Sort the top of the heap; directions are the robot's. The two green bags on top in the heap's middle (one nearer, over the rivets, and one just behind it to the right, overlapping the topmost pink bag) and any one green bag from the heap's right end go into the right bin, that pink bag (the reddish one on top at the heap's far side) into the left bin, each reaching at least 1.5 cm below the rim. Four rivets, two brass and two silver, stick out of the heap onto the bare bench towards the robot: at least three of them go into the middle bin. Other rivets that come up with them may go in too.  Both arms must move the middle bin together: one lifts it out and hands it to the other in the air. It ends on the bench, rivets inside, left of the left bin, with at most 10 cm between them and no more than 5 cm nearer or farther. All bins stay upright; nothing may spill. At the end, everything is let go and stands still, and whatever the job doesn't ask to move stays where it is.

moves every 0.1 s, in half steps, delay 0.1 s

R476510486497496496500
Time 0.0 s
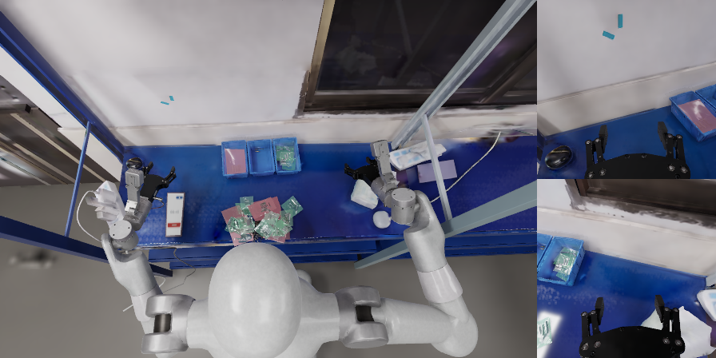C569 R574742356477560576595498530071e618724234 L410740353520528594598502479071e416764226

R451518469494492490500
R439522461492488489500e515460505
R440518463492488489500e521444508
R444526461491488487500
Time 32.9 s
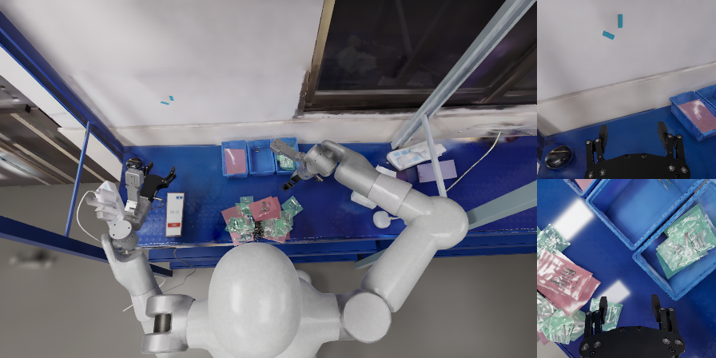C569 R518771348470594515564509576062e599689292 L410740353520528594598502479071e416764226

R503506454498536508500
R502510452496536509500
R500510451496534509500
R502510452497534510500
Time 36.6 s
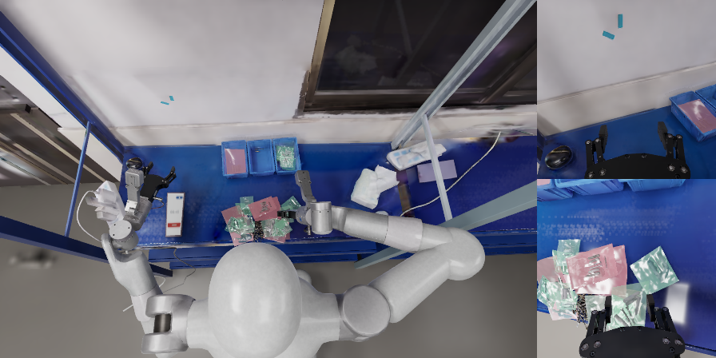C569 R515770324467589533594528519048e612701277 L410740353520528594598502479071e416764226

R503464539510494503490
R504488515
R501496503
R501496503
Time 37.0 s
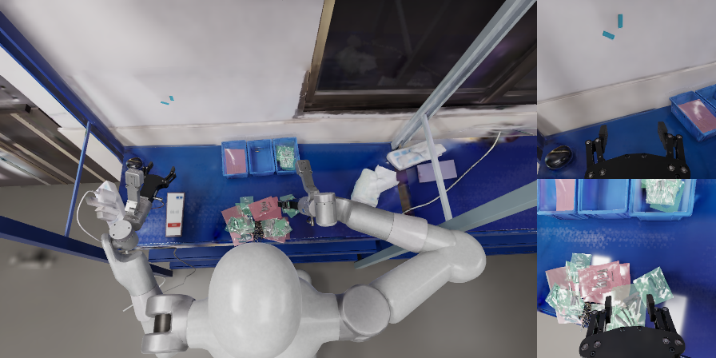C569 R516765328466587535593528523048e613701276 L410740353520528594598502479071e416764226

R501496503
R501496503
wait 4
R500502518500486496490
R501502534503472490490
R499500547504468488490
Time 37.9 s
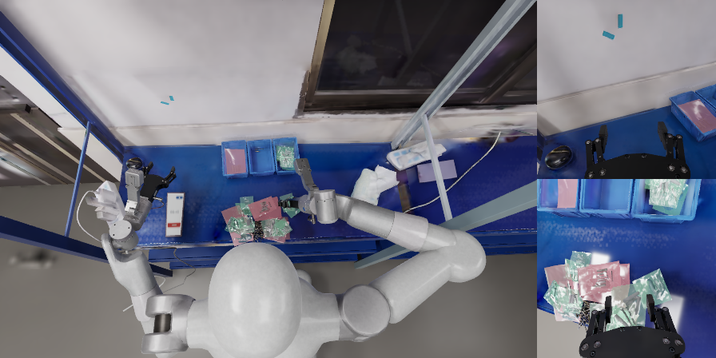C569 R516765332465588533591525532048e612700278 L410740353520528594598502479071e416764226

R498500544504468488490
R498500544504466488490
R499500542503466490490
R498498544503468490490e476508530
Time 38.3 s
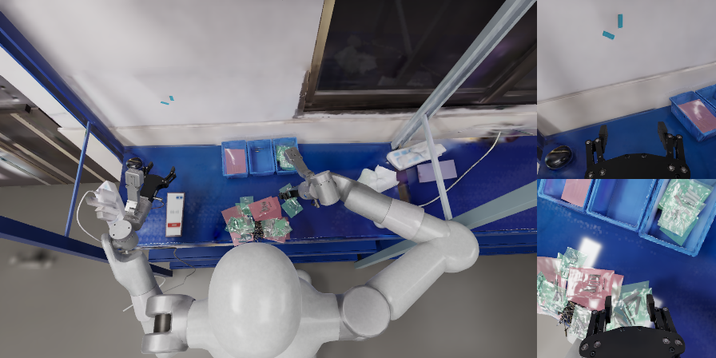C569 R516766340465590525582517555048e608700283 L410740353520528594598502479071e416764226

R498500544503468490490
R495504540503466490490
R496506538501468489490
R496504538501468489490e467480535
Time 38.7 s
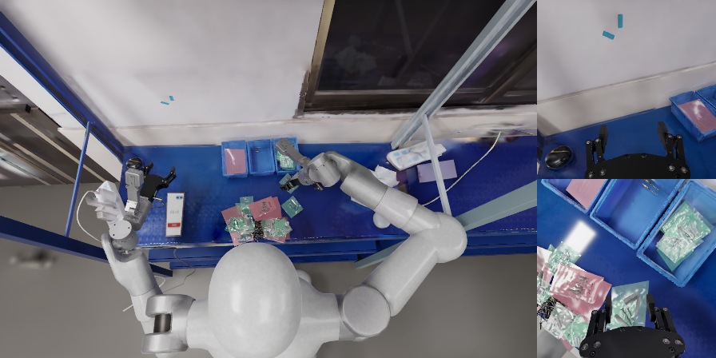C569 R517766350467592519565508575048e602699290 L410740353520528594598502479071e416764226

R494504539501466489490e464460536
R500496545504466488490
R497494546505466489490
R498496544504466488490
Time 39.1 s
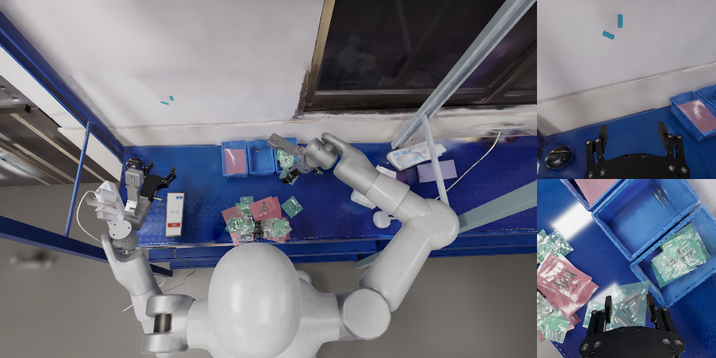C569 R516766357469594513548504588048e595693296 L410740353520528594598502479071e416764226

R498496544504466487490e444432530
R499496547506466487490e441440529
R502494550506466487490
R501498547504468487490
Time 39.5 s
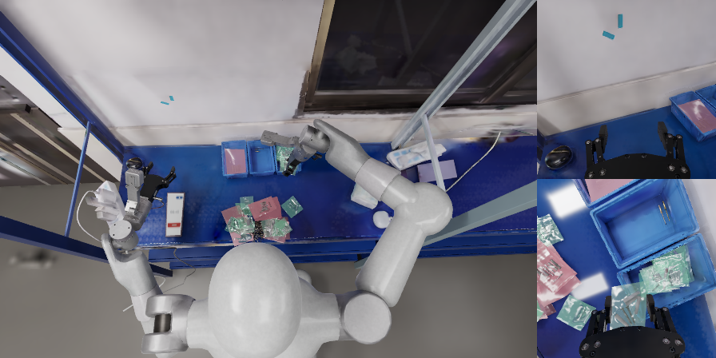C569 R516766365474596508525499597048e585684301 L410740353520528594598502479071e416764226

R499502542504466487490
R497508537504466488490
R499512533504466488490
R498524521502480492490
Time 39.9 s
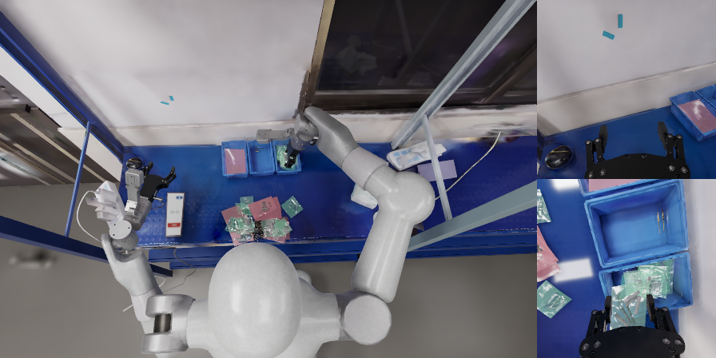C569 R516767373480598505501495600048e575681305 L410740353520528594598502479071e416764226

R497534510500492496490
R500536504
R501530503
R501524503
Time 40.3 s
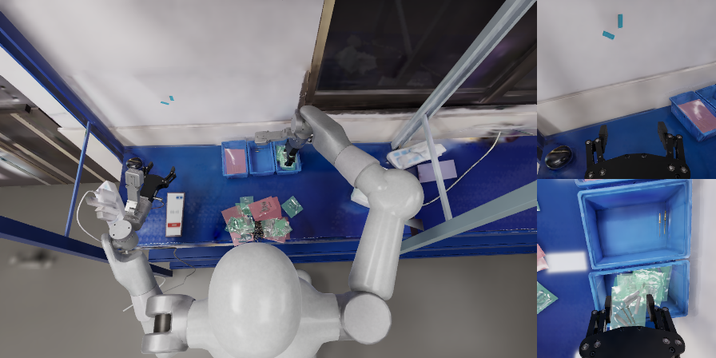C569 R516772375482598505497495600048e571684307 L410740353520528594598502479071e416764226

R499520502
R499520502
R499520502
R500516500
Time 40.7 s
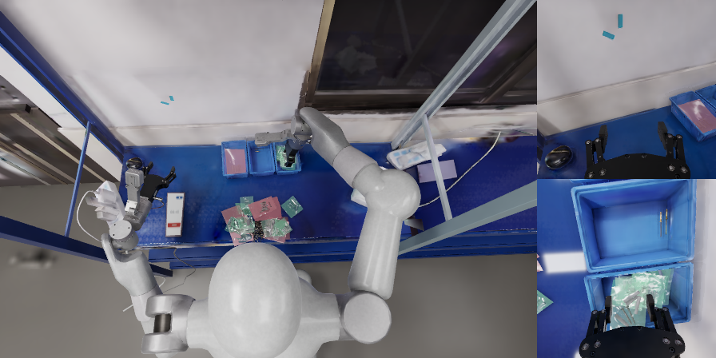C569 R516775376482598505498495600048e570685307 L410740353520528594598502479071e416764226

R500512500501498498514
R500510500501498498509
R499508497500498500506
R499506497
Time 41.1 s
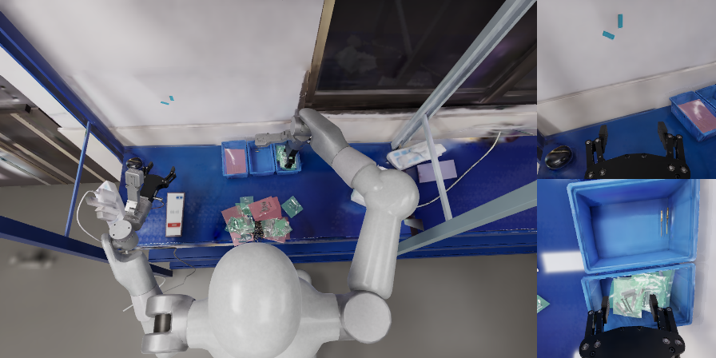C569 R516776376482598505497494600056e569686308 L410740353520528594598502479071e416764226

R501504498
R500504500
R500504500
hold
hold
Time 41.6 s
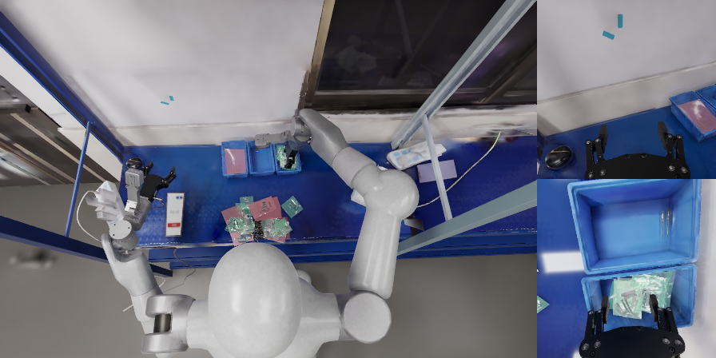C569 R516776375482598505496495600056e571685307 L411741352521529594598502478071e414763226

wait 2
R507472495 L529510492491508504500
R512444490498498504500 L555522483484516510500
R513444497 L550516485486516511500
R518464496504500515493 L548520484484516510500
R521478486503496526493 L558522482481518511500
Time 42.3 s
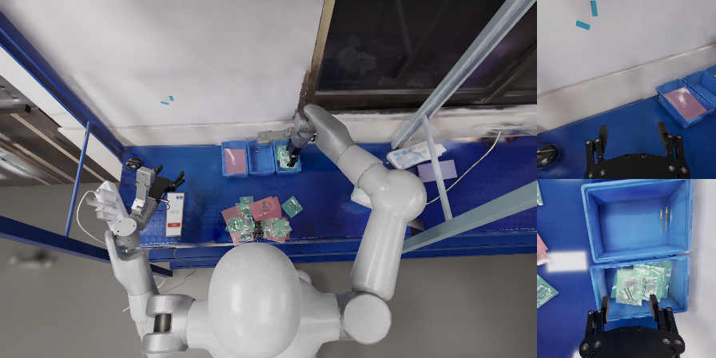C569 R518768373475597504494494600053e576683304 L421745349528541586594504467071e409761226

R526484488501498521495 L549514487487514509500
R529488488501500521491 L549514487486514511500
R527490478500496527492 L559522480482518513500
R530494484499498520495 L549514487488516510500
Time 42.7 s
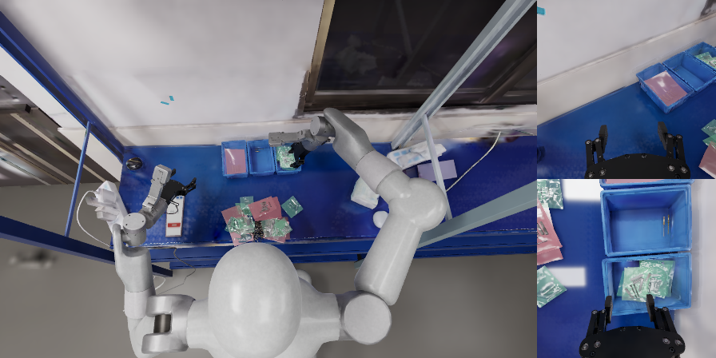C569 R523766370461592504492493599044e586684300 L431749346533552579590506457071e403758229

R531494482499498520500 L549516487487516509500
R528490476500496527500 L558522482481518511500e445462533
R531494482498500521500 L547514486487514509500e435450523
R532496480498500521492 L546516485487514512500
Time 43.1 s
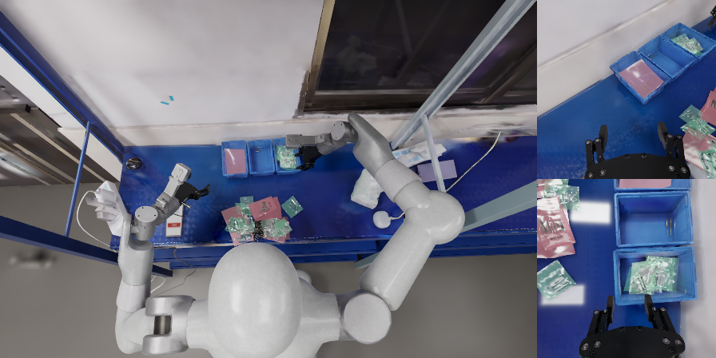C569 R529765367448586503492492599043e596687294 L441752343538561569585506447071e394750234

R530492477500496527492 L556522481482518513500
R533496483499498520495 L541520485485516512500e435418545
R531496482499498520492 L538518488487514513500e452424554
R530492479500496527492 L553522484482518513500
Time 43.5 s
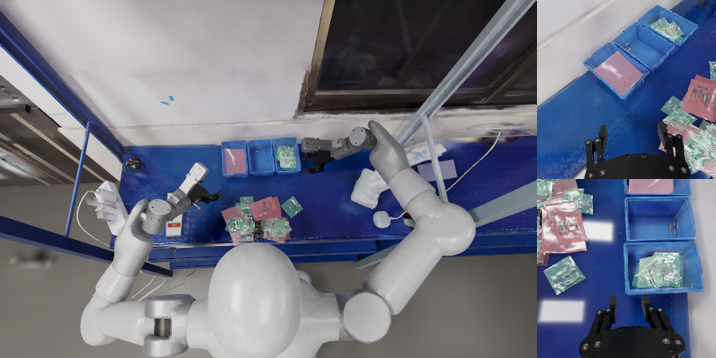C569 R533763362433574500489490599032e603691289 L453757338541573554577504436071e381735244

R533498483499500520494 L539514488487514512500
R519502494499502506500 L542512492487514512500
L555520483482518513500e492430583
L540512491487514512500
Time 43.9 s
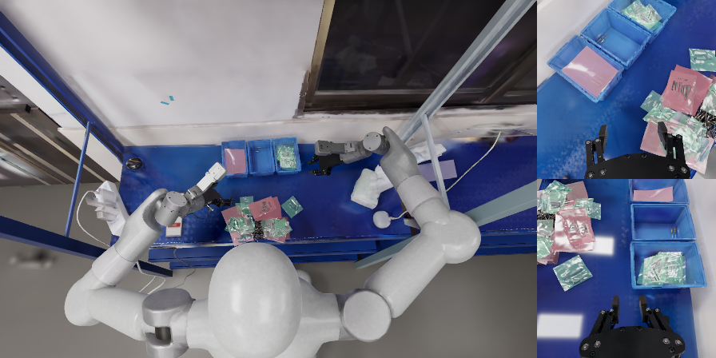C569 R537763361429571500490490599028e605693286 L463761335541581541569501428071e378725256

L541510494490514511500
L556520486483518512500
Re496488503 L546514489488516510500
Re496486503 L543512495488514510500
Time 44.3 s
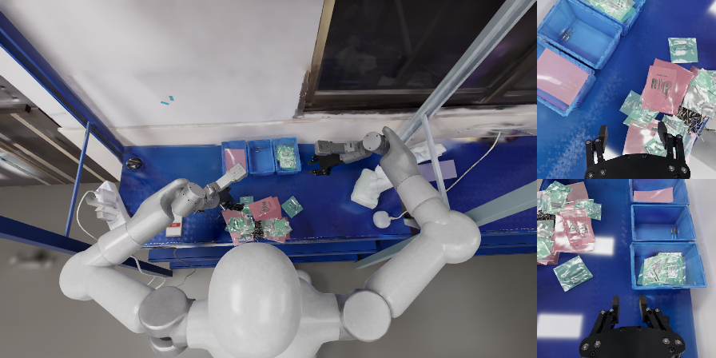C569 R537763360429570500490490599028e605692286 L472764332539587530561499421071e381715271

L555522488481518511500e540442581
L546514494487516512500e536448567
L539514502490514511500
L545522500487514509500
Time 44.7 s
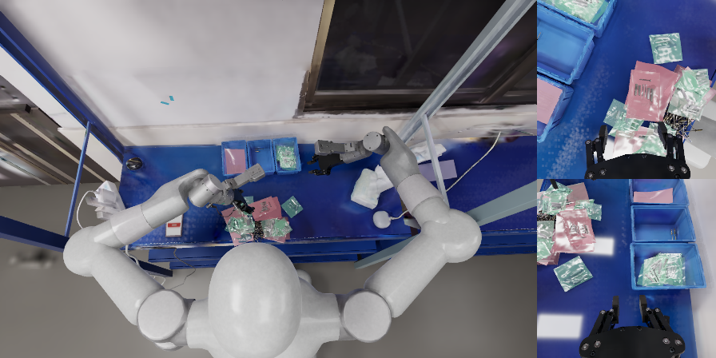C569 R537763360429571500490490599028e605691286 L481768330536592515553494416071e388706283

L546522498487514509500e555460559
L523510503492508507500e534458535
L517508506495506506500
L520512505493506505500
